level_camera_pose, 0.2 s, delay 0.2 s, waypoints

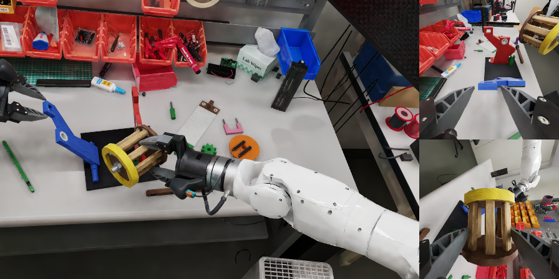R -11 671 446, -86 35 36, -27 -93 26, 70. L -277 700 565, 74 64 21, 28 0 -96, 48. Camera 858, 15 79 60, 98 -18 0
R497668361414535536473407526070 L431675391574564521528500404048

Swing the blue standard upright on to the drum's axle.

R497668361414535536473407526029 L432676391574564521528500404049
